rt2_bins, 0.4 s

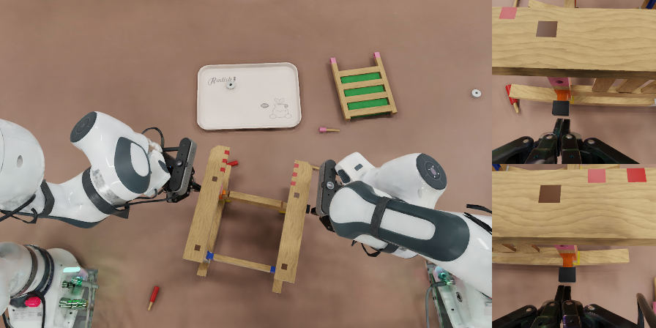R 142 -151 90, 3 41 -91, 99 -16 -4, 0. L 204 156 96, -8 -46 -88, -98 19 -1, 0. Camera -82 7 1034, 35 2 -94, -1 -100 -2

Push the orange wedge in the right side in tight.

0 128 128 128 128 128 129 255 128 128 128 128 128 128 255
